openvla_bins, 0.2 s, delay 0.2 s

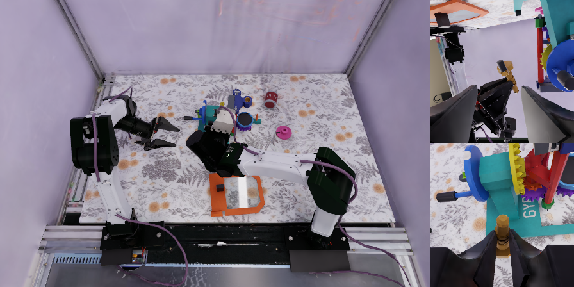R -5 -35 928, 3 -62 78, 97 20 12, 16. L -149 -20 980, 83 35 44, 19 -91 36, 50. Camera 965, -1 -51 -86

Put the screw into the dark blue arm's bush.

120 128 129 132 123 132 0 127 126 127 124 130 123 152
